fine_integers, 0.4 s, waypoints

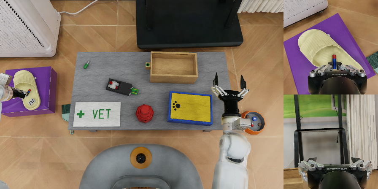R 517 -368 447, 99 -10 1, -10 -99 -5, 101. L 545 629 160, 35 3 -94, -34 -93 -16, 10. Camera 155 -4 1198, 34 0 -94, -1 -100 0
51686,-36754,44734,21754,-1636,22103,10140,54494,62874,15981,-29463,5588,-5284,1027

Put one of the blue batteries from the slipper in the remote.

51686,-36754,44734,21754,-1636,22103,10140,54408,60195,20208,-29501,6943,-5186,0
